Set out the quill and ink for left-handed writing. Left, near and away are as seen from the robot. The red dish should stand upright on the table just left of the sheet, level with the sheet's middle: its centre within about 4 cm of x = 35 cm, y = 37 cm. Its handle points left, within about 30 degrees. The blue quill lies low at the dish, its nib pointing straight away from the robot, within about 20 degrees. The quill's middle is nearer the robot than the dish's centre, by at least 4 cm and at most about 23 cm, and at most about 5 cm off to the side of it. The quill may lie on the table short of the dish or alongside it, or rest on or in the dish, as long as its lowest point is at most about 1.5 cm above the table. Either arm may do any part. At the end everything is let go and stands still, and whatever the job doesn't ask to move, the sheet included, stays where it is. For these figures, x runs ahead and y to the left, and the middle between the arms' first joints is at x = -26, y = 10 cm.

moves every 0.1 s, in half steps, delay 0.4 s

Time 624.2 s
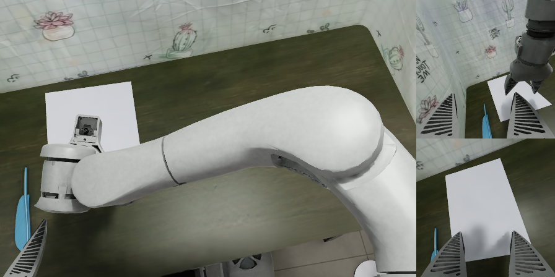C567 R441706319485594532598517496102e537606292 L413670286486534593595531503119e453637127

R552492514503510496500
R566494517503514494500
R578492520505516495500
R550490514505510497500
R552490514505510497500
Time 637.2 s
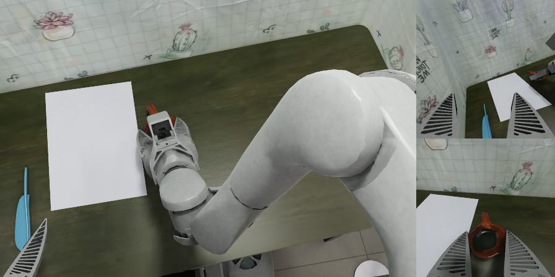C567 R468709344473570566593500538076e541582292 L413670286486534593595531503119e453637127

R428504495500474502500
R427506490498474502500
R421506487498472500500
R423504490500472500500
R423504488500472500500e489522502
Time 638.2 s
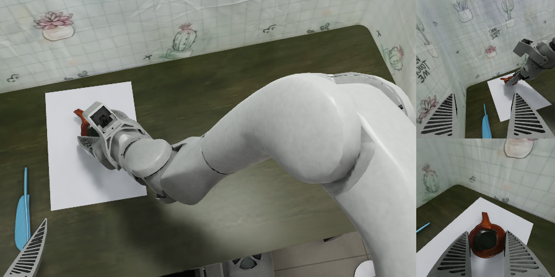C567 R435708345447569549568499574076e536585292 L413670286486534593595531503119e453637127

R425508486498474500500e478546499
R422506483498472500500e476554496
R435512490498474500500
R439514488498476500500
R442514485498478500500
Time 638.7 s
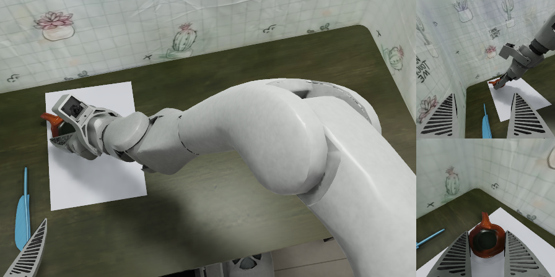C567 R416708345436569534547499588076e529592291 L413670286486534593595531503119e453637127

R452514486498480500500
R466520486498484500500e480562485
R476526488498486498500e484564483
R488524488496492499500
R490520488496494499500
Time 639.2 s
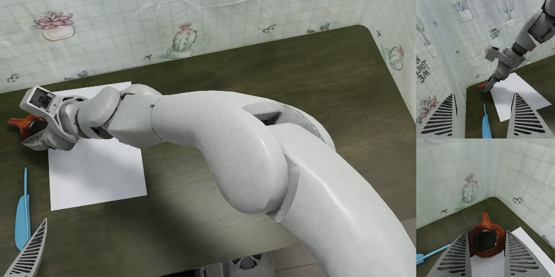C567 R401708345431569521529499596076e522603289 L413670286486534593595531503119e453637127

R486518486498492500500
R488520488498492500500
R494518487
R496518487
R498518488498494498500e494536485
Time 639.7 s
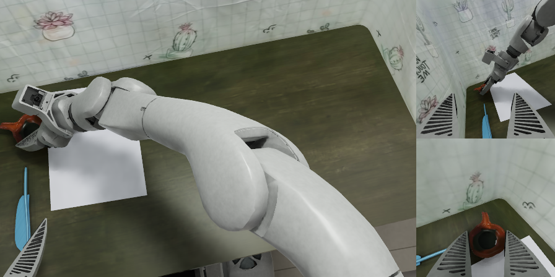C567 R397711345429569516521499598076e519613286 L413670286486534593595531503119e453637127

R498520489498492498500e491546480
R499522492
R496520487498496500500
R496514487
R500514490
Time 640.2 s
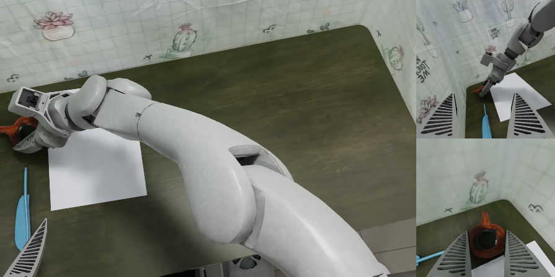C567 R396713345429569513517499599076e516619283 L413670286486534593595531503119e453637127

R502512488
R502510488
R503506494
hold
hold
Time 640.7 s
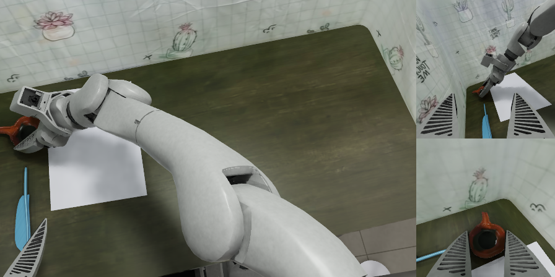C567 R395715344429569511515500599076e513625280 L413670286486534593595531503119e453637127

R502502498500500500523
R500502498500500500523
R498498500500500500514
R496498499
R497502493
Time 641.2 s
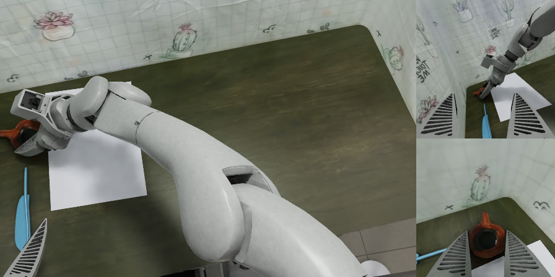C567 R395716343429570511515500599080e513625280 L413670286486534593595531503119e453637127

R499504494
R501504494
R505488495
R510464504
R515444510
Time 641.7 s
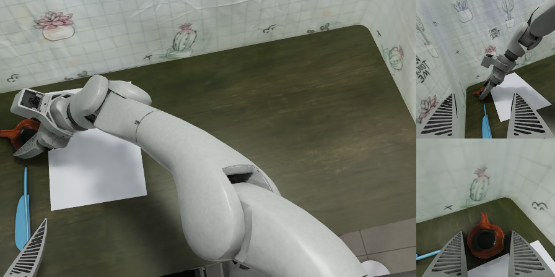C567 R395715344429570511515499599097e514623281 L413670286486534593595531503119e453637127

R518440511
R529430509
R540420506e566424533
R549406508e576420528
R563410510
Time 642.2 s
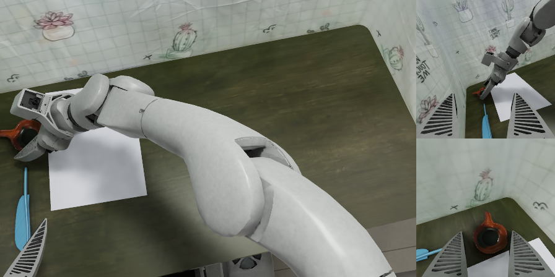C567 R398710341430571510515501599097e521612286 L413670286486534593595531503119e453637127

R541440511
R513468510
R501490506
R499494506
R499494504
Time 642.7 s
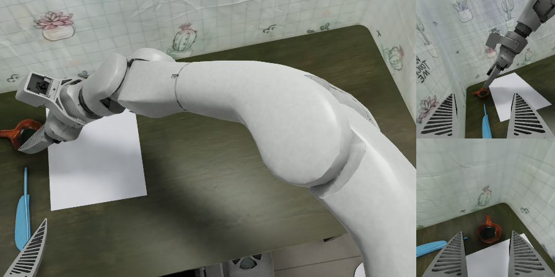C567 R409693341429570510515500599097e533597292 L413670286486534593595531503119e453637127

R499494504
R499496504
hold
hold
hold
hold
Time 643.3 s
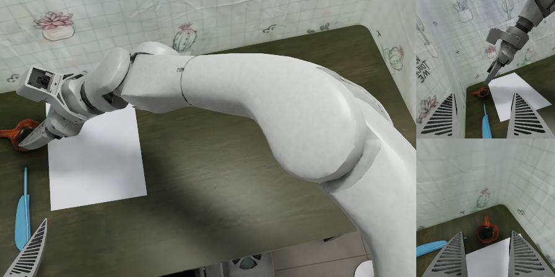C567 R409692341429570511515500599097e535594293 L413670286486534593595531503119e453637127

hold
hold
hold
hold
hold
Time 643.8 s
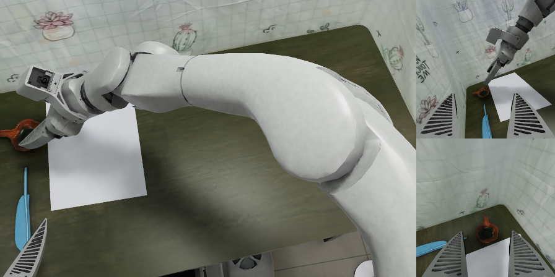C567 R409692341429570511515500599097e535594293 L413670286486534593595531503119e453637127

hold
hold
hold
hold
hold
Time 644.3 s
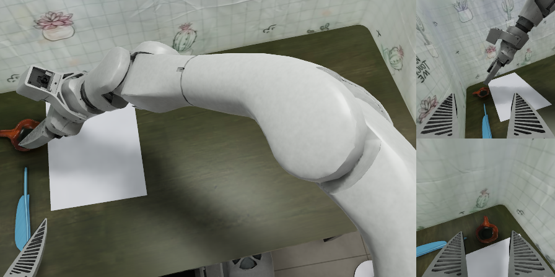C567 R409692341429570511515500599097e535594293 L413670286486534593595531503119e453637127

done
